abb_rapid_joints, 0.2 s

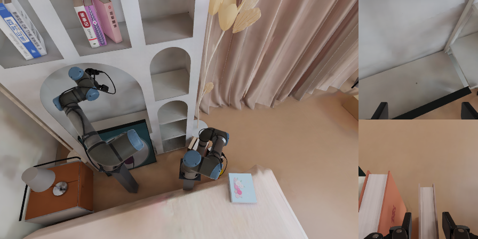R joints -107 -207 -84 53 70 29, 364 -655 254, 37 -49 -79, -79 -61 1, 41. L joints -46 -54 -111 -84 73 40, 373 375 1215, 46 1 -89, 2 -100 0, 88. Camera -476 -264 2142, 57 5 -82, 9 -100 0
T_ROB_R: MoveAbsJ [-107.5,-207.0,-84.4,53.0,70.5,28.8], vmax, fine, tool0;
T_ROB_R: g_MoveTo 40.9;
T_ROB_L: MoveAbsJ [-45.6,-54.0,-111.0,-84.5,73.1,40.0], vmax, fine, tool0;
T_ROB_L: g_MoveTo 87.6;

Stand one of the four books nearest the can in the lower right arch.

T_ROB_R: MoveAbsJ [-107.4,-204.4,-88.3,54.4,70.4,28.9], vmax, fine, tool0;
T_ROB_R: g_MoveTo 40.7;
